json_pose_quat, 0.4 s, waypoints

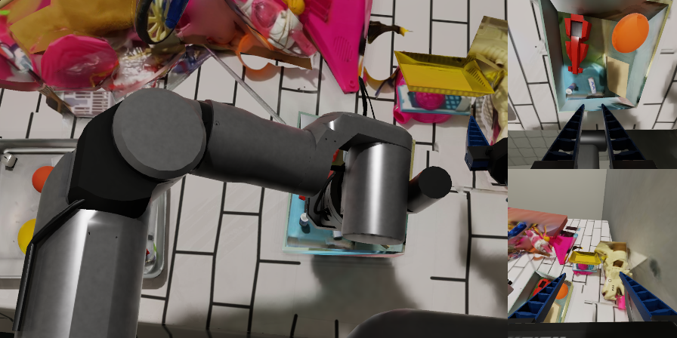R 438 -230 236, 80 10 -59, 13 -99 1, 101. L 309 -31 96, 6 1 -100, 0 -100 -1, 30. Camera 125 85 1005, 27 3 -96, 10 -100 0
{"right": {"position": [0.438, -0.230, 0.236], "rotation": [0.025, -0.891, -0.058, -0.450], "gripper": 0.101}, "left": {"position": [0.309, -0.031, 0.096], "rotation": [0.003, -1.000, -0.001, -0.029], "gripper": 0.030}}

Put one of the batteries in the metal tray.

{"left": {"position": [0.323, -0.029, 0.030], "rotation": [0.003, -0.994, -0.102, -0.043], "gripper": 0.031}}
